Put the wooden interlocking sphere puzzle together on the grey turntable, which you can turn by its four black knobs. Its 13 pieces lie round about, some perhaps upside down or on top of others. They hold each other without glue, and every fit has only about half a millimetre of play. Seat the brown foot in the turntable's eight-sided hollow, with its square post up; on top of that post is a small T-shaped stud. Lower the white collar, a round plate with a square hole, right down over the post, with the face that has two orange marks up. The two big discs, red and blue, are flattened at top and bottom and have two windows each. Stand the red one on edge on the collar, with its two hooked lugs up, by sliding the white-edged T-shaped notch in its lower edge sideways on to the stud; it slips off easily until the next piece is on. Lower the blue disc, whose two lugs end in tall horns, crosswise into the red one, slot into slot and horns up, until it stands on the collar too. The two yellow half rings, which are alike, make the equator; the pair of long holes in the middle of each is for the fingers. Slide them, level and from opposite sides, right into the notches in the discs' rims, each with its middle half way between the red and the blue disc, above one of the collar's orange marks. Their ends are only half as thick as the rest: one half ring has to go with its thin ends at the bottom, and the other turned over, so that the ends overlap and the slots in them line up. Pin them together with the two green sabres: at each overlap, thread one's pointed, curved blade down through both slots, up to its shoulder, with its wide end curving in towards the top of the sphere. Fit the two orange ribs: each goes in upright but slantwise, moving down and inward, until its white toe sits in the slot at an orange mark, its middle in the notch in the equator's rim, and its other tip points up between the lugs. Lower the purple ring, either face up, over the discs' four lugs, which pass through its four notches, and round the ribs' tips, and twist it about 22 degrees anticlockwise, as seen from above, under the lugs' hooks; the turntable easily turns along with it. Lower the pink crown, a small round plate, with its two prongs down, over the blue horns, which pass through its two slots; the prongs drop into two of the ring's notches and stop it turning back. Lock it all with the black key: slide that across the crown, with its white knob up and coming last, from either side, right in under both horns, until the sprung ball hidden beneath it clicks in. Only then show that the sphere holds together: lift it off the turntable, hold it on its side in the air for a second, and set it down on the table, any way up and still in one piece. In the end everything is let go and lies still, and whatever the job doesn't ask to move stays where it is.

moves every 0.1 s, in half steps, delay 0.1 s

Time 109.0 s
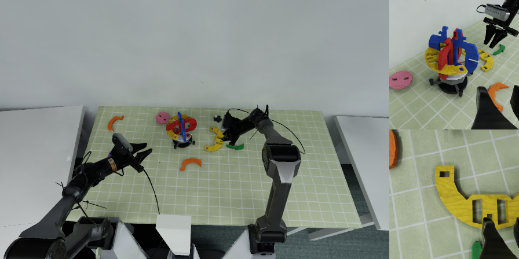C556 R541727390453587512527501596022 L463684352570534563566502425026

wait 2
R490518502
R481536505
R476542506
R474540507
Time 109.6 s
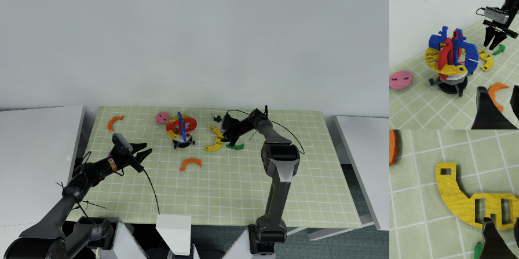C556 R541731390453588511526501597022 L463684352570534563566502425026

R474534507
R475530505
R482520503
R486510501
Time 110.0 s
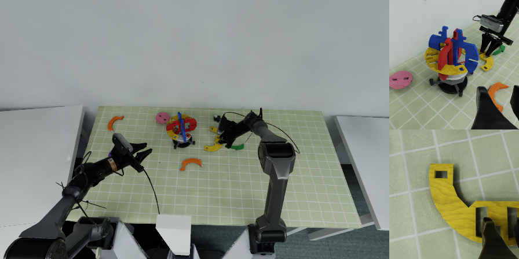C556 R538736391454588512526501597022 L463684352570534563566502425026

R490504500
R490502500
R490502500
R490502500
